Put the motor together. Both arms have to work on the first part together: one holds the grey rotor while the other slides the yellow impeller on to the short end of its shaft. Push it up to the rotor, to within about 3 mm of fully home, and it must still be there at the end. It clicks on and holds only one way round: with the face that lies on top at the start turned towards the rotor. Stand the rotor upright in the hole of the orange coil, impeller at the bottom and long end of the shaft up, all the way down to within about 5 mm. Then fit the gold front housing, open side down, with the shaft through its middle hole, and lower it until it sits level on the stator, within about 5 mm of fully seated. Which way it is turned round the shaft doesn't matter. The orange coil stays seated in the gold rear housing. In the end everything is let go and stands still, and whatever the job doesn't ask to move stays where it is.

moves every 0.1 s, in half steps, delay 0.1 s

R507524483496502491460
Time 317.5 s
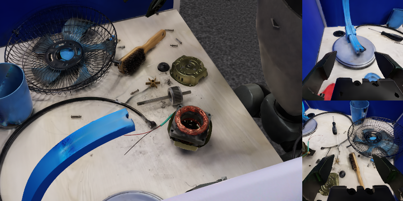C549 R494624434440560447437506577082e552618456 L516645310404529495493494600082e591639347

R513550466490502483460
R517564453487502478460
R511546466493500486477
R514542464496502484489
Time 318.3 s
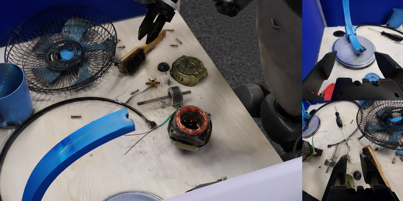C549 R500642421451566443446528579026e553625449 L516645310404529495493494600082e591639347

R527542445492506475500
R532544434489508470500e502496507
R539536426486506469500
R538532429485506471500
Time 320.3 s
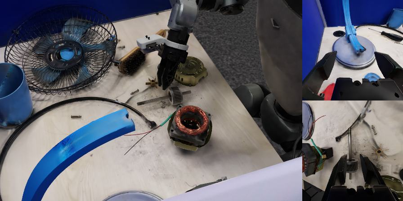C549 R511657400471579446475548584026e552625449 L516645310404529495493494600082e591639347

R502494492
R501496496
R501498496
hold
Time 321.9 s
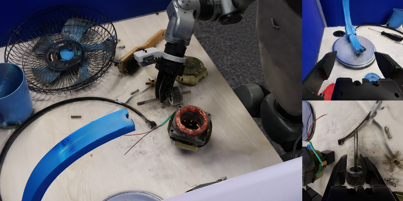C549 R510661393471577443474551582026e551628444 L516645310404529495493494600082e591639347

R493518496
R493518496
R494516498
R495510503
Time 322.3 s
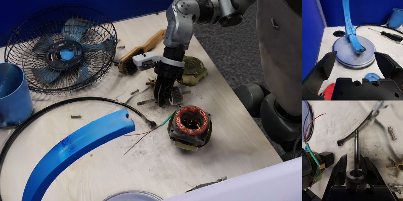C549 R509664391471577443474551582026e550629443 L516645310404529495493494600082e591639347

R497506503
R499504504502500501474
R499506504502500501474
R499506504502500501487
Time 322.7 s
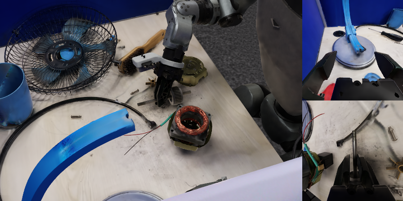C549 R509664391471577444474551582010e550629442 L516645310404529495493494600082e591639347

R499504504502500501493
R499504504502502499493
R499502502502500499493
R499502504
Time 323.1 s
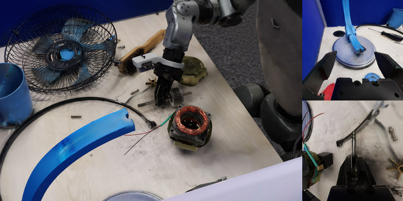C549 R509664391471577443474551582007e550629442 L516645310404529495493494600082e591639347

hold
hold
hold
R492486490494496513493 L487488525505514505460
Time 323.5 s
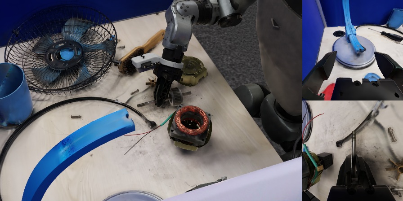C549 R508664391472578444474550582007e550629442 L516645310404529495493494600082e591639346

R483470479489490526493 L474474551510528509460
R483470479489490526493 L474474549510526509467
R479462471483490531493 L475472555512528509486
R476456467480488534493 L471468562513532512495
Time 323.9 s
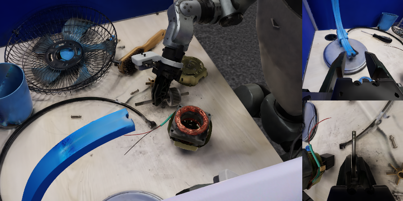C549 R507662390467573440466550580007e551629443 L512642316403525507504490599037e590639345

R479462471484490529493 L476470551509528511500
R477458471483490531493 L475470555510530509500
R480454468480488534493 L473468563512534509500
R481458472483490531493 L477474554512528508500
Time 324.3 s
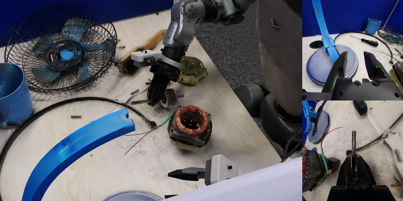C549 R503657385459560431452550572007e552628444 L507636326405517526524485596035e586639343

R481456472483490533493 L479474556512528508500
R479452470482488537493 L475468562514532510500
R482456474483490531493 L477472554512528509500
R482454474483488533493 L479472556512530508500
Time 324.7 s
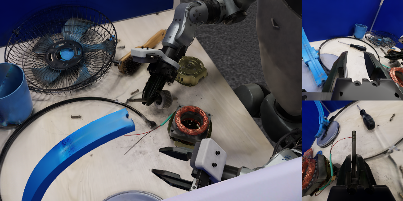C549 R501653382455549425442547566007e552628444 L503632335409511541539481590035e581639341

R483450471480486536493 L476466564512534508500
R484458475483490531493 L481470555511528507500
R483458477485490531493 L482470557512530508500
R485452473482488535493 L479466563514534508500
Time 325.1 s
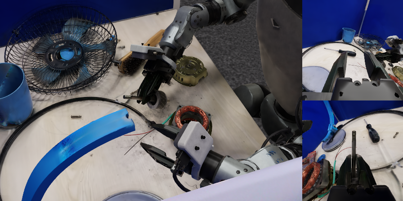C549 R498648378453535419430542558007e552628444 L499626345418503557555478580035e575638340

R484454475483490533493 L481468555512530508500
R486452475482490535493 L482468559511530507500
R486448474482488537493 L480462565512532508500
R488452476483488533493 L482464557511530507500
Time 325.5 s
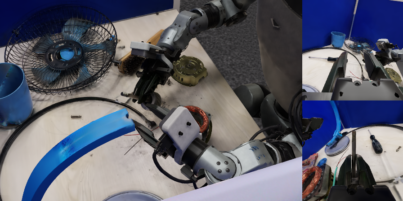C549 R495643375453520414421534551007e551629442 L495620355429495570570477568035e569637340

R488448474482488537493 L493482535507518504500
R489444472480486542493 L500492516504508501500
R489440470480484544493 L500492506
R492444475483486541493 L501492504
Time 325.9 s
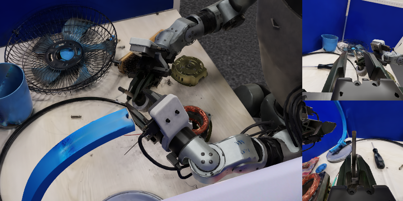C549 R492638371456505410413524544007e550630440 L494619359435493575574476562035e565636340

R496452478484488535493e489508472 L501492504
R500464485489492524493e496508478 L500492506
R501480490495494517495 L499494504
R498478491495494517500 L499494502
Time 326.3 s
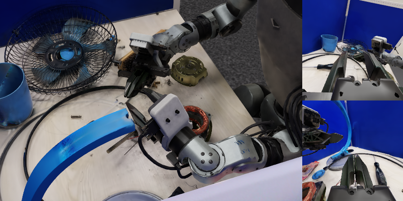C549 R491631368461491408408512537000e548631436 L494618360435492576575475562035e565636340

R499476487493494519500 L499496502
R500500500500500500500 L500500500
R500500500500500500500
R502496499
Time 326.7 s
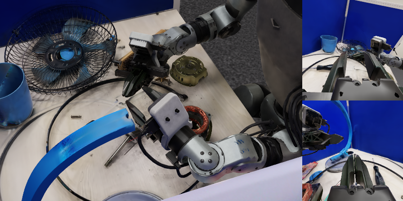C549 R490631368463489408407510536000e547631435 L494618360436492576575475561035e565636340

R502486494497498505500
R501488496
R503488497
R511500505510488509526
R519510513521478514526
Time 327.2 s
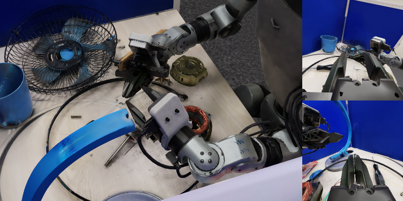C549 R490632368463490408407509536007e546631436 L494618360436491576575476561035e565636340

R525518521531470517518
R527522522531470515500
R527524524534470513500
R527526524534470513500
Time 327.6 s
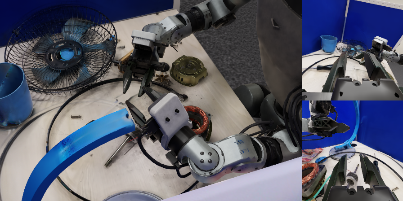C549 R494635373480506402402496520025e544627441 L494618360436491576575476561035e565636340

R526526526534470513500
R526526528534470513500
R523524529534470513500
R523524529534470513500
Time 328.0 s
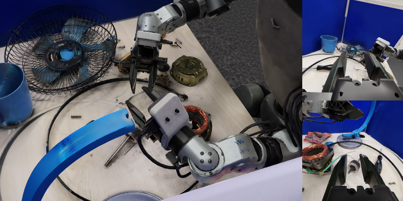C549 R498640378497525403401487500025e541622446 L494618360436491576575476561035e565636340

R523524531534470513500
R522526533534470513500
R520526532534470513500
R520526532534470513500
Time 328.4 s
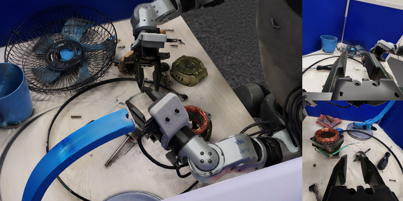C549 R502643383511542410403483481025e538618448 L494618360436491576575476561035e565636340

R520524534536470514500
R521526537535470516500
R521524537535470516500
R522522535533470515500
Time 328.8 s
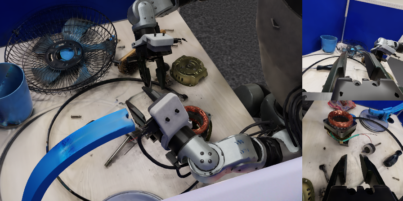C549 R506648390523563426411483458025e535614450 L494618360436491576575476561035e565636340

R517522536534470513500
R517522536534468513500
R517522538536468514500
R518524540536468514500e484466506
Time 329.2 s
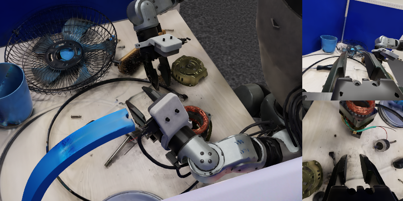C549 R509652395529576442420486442025e533611450 L494618360436491576575476561035e565636340

R514522539532472513500e484464506
R513520535526476511500
R514516525521480508500
R504508516514486508500
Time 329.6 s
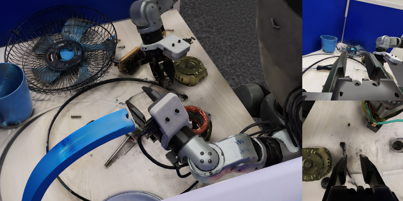C549 R512655402533587463433494426025e531606451 L494618360436491576575476561035e565636340

R500504515512488508500
R498504516512490508500e487476501
R498504516512490508500e487472501
R502508515511490505500
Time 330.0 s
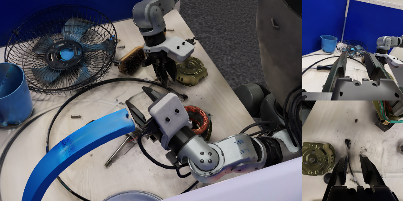C549 R513656404532591472438497422025e530604451 L494618360436491576575476561035e565636340

R509508511510490501500
R501504513509492505500
R495500509507494506500
R494500507505498505500e494488498
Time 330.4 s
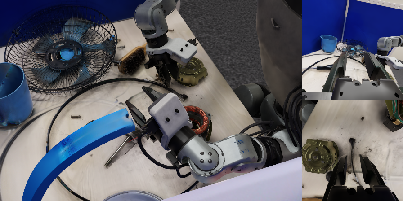C549 R514658405533592477442501419025e529602451 L494618360436491576575476561035e565636340

R493498504e494488498
R493498502
R496498499
R494496498
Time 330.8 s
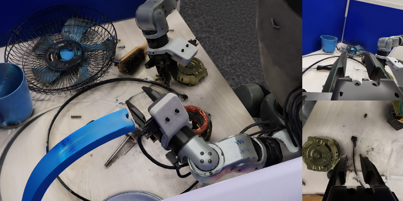C549 R514658407532593481443502418025e528601451 L494618360436491576575476561035e565636340

R494496498
R494496498
R496498499
hold
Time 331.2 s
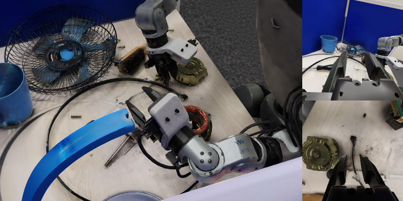C549 R514658406531593480443501418025e528601451 L494618360436491576575476561035e565636340

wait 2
R501514502498502501495
R504524501495502505495
R503528503496502507500
R503528503498500506500
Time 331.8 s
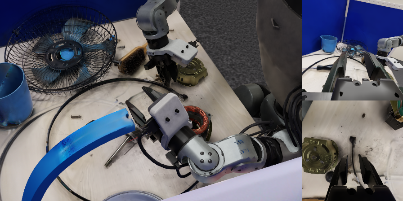C549 R514660406529593477441498420021e529602451 L494618360436491576575476561035e565636340

R506524500
R506522500
R504516501
R506516502
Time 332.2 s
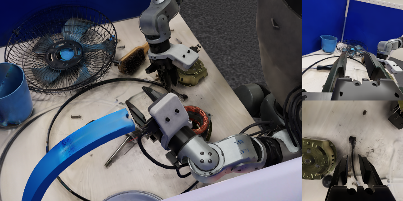C549 R514663405528593476441497420021e529603451 L494618360436491576575476561035e565636340

R508518502
R506522502
R506518502
R505512503
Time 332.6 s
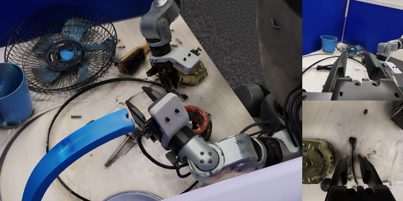C549 R515665405528593476441497419021e530604451 L494618360436491576575476561035e565636340

R505508503
R503508503501498502479
R503506503502498501479
R505506503502498501492
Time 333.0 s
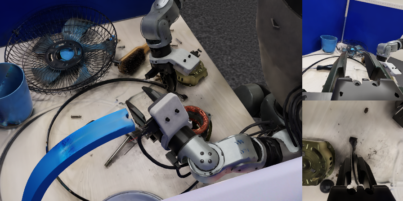C549 R515665405527593476441497420006e530605451 L494618360436491576575476561035e565636340

R505504503502498501495
R503504503500498500495
R503504503501500498495
R503504503
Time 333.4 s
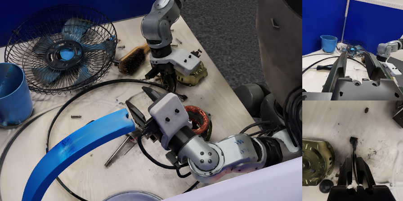C549 R515666405527593475442496419006e530605451 L494618360436491576575476561035e565636340

R501504502
R501502502
R501502502
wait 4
R502496501499500502495
R500492500497500503495
R499486498495500505495
R495482495492500506495
